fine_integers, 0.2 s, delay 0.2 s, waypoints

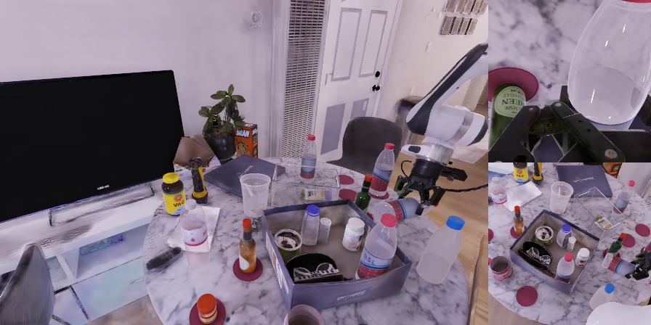R 339 -198 99, 3 50 -87, -86 46 23, 66. Camera 280 617 600, 63 -63 -46, -71 -70 -2
33894,-19814,9902,-13645,24296,6271,6620

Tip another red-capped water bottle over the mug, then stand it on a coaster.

34078,-19849,10335,-13562,24207,6451,2634
